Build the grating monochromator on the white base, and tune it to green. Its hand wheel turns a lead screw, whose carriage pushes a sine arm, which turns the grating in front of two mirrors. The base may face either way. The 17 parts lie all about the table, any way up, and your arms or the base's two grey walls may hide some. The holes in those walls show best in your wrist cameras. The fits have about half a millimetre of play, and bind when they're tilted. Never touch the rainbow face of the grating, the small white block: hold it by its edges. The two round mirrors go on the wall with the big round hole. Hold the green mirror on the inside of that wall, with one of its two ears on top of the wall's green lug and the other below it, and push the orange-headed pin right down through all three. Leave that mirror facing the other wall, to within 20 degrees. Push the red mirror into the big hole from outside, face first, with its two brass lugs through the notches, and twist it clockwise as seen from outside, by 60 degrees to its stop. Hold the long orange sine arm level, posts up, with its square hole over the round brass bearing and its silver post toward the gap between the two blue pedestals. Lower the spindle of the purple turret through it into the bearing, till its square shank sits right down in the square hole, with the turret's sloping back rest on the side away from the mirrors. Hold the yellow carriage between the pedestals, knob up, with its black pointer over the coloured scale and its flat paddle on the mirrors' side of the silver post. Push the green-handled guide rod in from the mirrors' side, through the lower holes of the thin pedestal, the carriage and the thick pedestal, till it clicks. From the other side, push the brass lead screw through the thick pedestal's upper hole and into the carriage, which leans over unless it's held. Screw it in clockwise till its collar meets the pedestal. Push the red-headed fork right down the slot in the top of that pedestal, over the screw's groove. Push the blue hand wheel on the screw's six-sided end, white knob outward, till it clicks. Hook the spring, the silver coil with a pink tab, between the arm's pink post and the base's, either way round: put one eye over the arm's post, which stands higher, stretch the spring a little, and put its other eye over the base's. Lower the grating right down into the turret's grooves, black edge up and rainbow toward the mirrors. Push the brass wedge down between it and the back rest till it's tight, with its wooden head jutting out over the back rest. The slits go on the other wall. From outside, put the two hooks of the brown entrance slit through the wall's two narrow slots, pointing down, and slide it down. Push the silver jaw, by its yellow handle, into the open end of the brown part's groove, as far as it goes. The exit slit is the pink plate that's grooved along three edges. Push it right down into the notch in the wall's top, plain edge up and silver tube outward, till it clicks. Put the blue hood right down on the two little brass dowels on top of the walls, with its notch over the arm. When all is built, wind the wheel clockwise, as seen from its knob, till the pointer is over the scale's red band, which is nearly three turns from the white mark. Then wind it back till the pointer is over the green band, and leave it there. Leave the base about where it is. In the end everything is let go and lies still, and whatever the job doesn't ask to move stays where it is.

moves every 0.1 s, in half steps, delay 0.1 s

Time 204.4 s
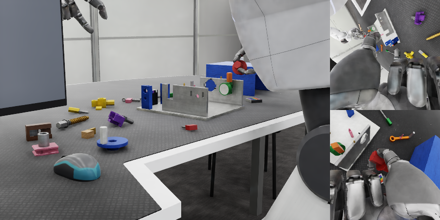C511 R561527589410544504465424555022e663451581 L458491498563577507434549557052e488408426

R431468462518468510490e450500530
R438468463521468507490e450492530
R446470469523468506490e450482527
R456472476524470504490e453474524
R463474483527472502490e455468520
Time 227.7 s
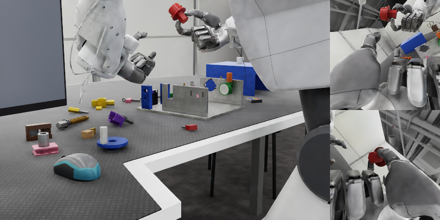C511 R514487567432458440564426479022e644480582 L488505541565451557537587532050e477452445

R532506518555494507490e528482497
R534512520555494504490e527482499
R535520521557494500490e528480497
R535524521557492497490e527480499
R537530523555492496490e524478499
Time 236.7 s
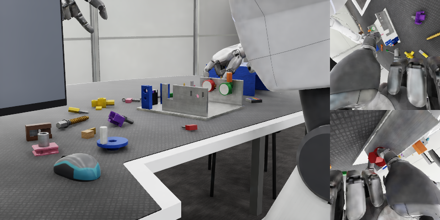C511 R541539585466586462574500433022e654480577 L458491498563577507434549557051e490402435

hold
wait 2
R499500499490500487490
R499500499482500476490
R499498499477500474490
R499498499477500474490
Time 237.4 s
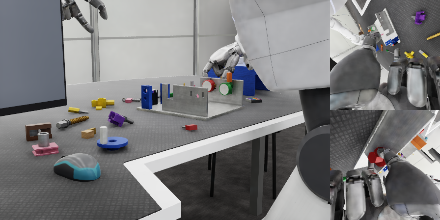C511 R540540585476586454573485434022e651481578 L458491498563577507434549557051e490402435

R499498499479500473490
R497498500477500472490
R497500500476500473490
R499500499477500474490
R499498499479500473490
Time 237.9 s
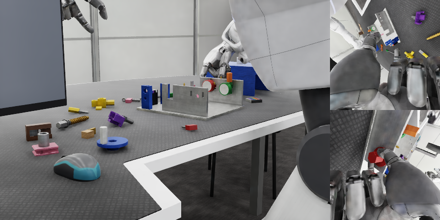C511 R539540586497577437565453440022e640483581 L458491498563577507434549557051e490402435

R499498499479498473490
R499500499477498474490
R497500500476500473490e446482520
R499498499477500472490e443468525
R499500499479500473490
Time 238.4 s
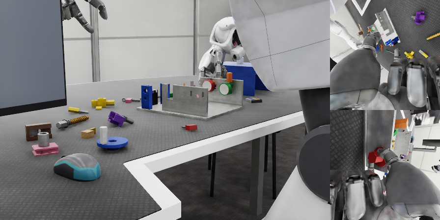C511 R539541586515560422550427454022e626482584 L458491498563577507434549557051e490402435

R499500499479500473490
R499498501479498473490
R499498501487498484490
R499498501497500494490e476478504
hold
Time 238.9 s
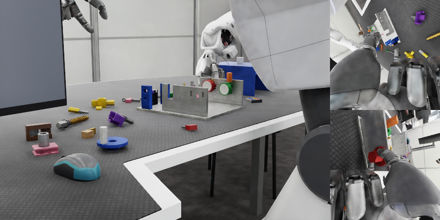C511 R538541587526543414534412466022e611468590 L458491498563577507434549557051e490402435

hold
hold
hold
R500500497500500500521 L500496500500500500511
R500500497500500500521 L500492500500500500511
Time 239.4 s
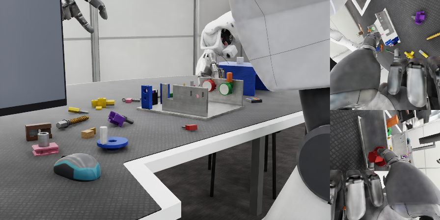C511 R538541587526544414534412466024e611468590 L458491498563577507434549557053e490402434

R499500499500500500513 L501496499500500500506
L501500499e497506486
R499496510 Le496512482
R496490521
R493490518e470472501
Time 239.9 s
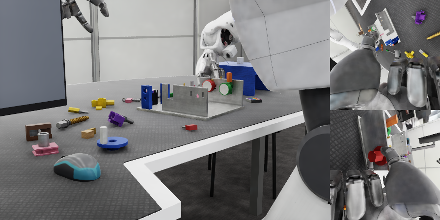C511 R538541588525543414534412466037e610467590 L458490498563577507434548557060e490403432

R493490516e469472500
R493490518 Le494518475
R493490518 Le493522470
R496488513e473476498
R494484508e479476499
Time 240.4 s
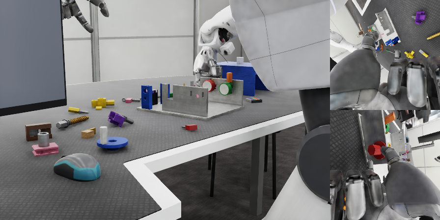C511 R537538592525543414534412466037e603461590 L458490498563577508434549557060e489405429

R494486508
R499488507 Le494520475
R500488506 Le494522475
R497488506e484482499
R496490504e483484497
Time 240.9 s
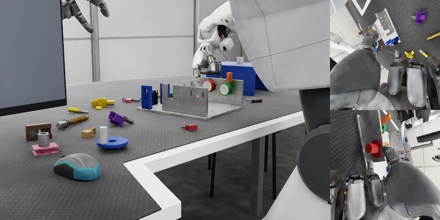C511 R536535594525543414534412466037e601457590 L458490498563577508434549557060e488407427

R496492504
R499494504
R500492503 Le496520479
R500492500 Le494522477
R500492500e489482497
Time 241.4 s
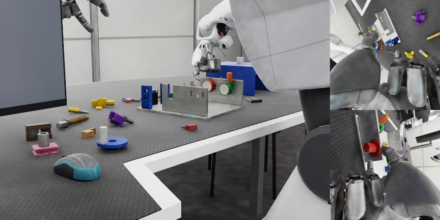C511 R535533595525543414534412466037e599454590 L458490498563577507434548557060e488409425

R501492501e486480497
R499492501
R499492501
R499492499 Le496520482
R500492500 Le494522480
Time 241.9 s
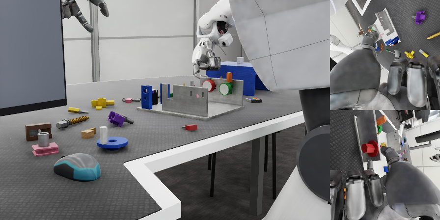C511 R535531595525543414534412466037e598451590 L458490498563577507434548557060e488410424

R501492501
R501494501e487486496
Re484488496
hold
hold
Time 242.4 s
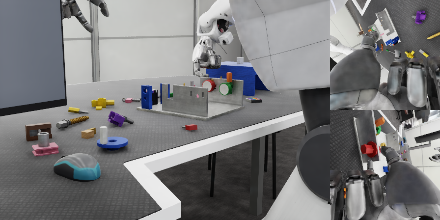C511 R536530595526543414534412466037e597448590 L458490498563577508434548557060e488412422

hold
hold
hold
R497490506503498503500e501492501
R494462520508496511500e517466506
R494428534517496523500e538434510
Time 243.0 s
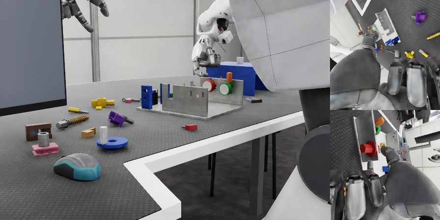C511 R535527596526546415536414465037e598446590 L458490498563577508434548557060e487412421

R494402537524494533500e558412510
R494386531527492538500e572408504
R497382517525490540500e579414497
R500392503522488537500e576430492
R500414494518488533500e564450487
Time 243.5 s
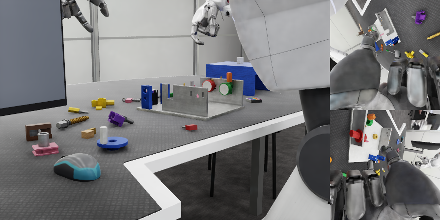C511 R534499601513569429564439453037e613426591 L458490498563577508434548557060e487412421

R500448494511494520500e540472492
R501480499504498507500e516490496
hold
hold
hold
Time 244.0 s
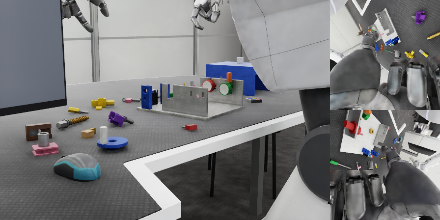C511 R535489600507575434572451452037e621419589 L458490498563577508434548557060e487412422

hold
L497506500497500503500e500498506
L492524497493502510500e497496511
L486546494489506520500e496494521
L483566491484508530500e494492528
L479578490483510537500e494492537
L476582490481516541500e491492545
